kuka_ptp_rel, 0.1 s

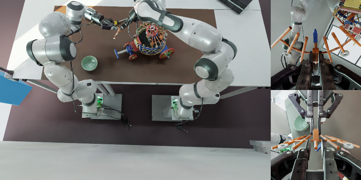R joints -9 5 51 -104 38 128 -37, 437 123 327, -9 68 -73, 85 -33 -41, 24. L joints 17 7 -19 -116 -67 74 -76, 444 166 307, -40 -91 -12, 86 -33 -40, 12. Camera -219 11 1142, 25 1 -97, 3 -100 0

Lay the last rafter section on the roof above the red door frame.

R: PTP_REL {A1 -1.06, A2 -1.78, A3 -0.76, A4 0.38, A5 1.21, A6 -2.54, A7 -0.63}
R: GRIP(23.1)
L: GRIP(0.0)
